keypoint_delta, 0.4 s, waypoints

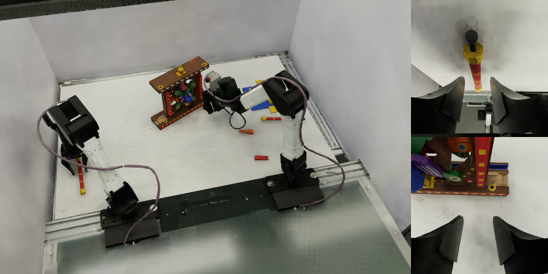R 16 1079 1045, -56 51 66, 76 0 65, 49. L -493 1127 736, 8 97 -25, 95 0 30, 42. Camera 1148, 0 78 62, 100 0 0

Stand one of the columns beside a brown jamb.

R500500500497500497503500503 L500507497500500500500500500
